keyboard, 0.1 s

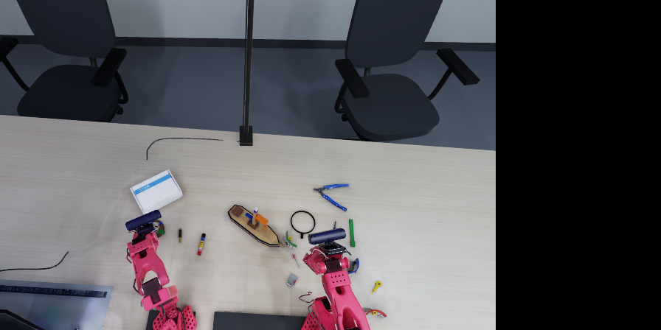R 183 788 251, -8 89 45, 70 -27 66, 11. L -269 833 298, -20 92 33, 97 24 -9, 33. Camera 878, 2 82 57, 100 -3 0

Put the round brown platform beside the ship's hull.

R> x1 L> d1 r1 k4 l2
